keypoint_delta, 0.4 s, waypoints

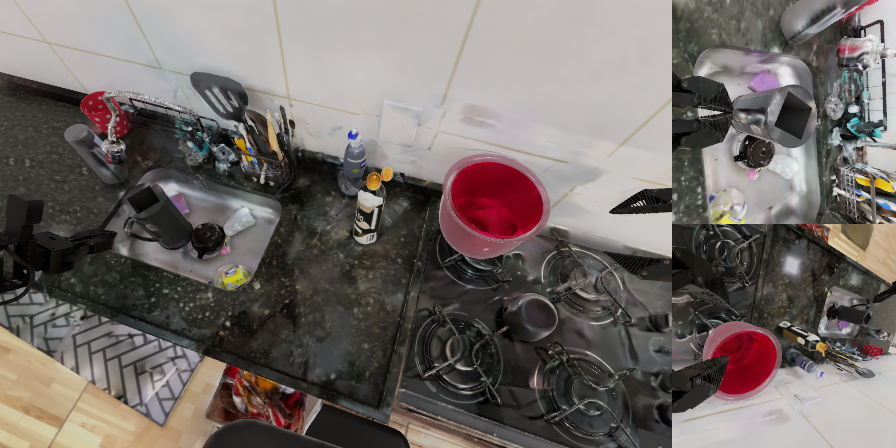R 396 448 219, -56 73 39, 27 -28 92, 59. L -530 737 351, 28 74 61, 91 0 -41, 0. Camera 815, 0 89 46, 100 0 0

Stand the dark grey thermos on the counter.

R500500500499501496502499504 L506505498495506495495506495
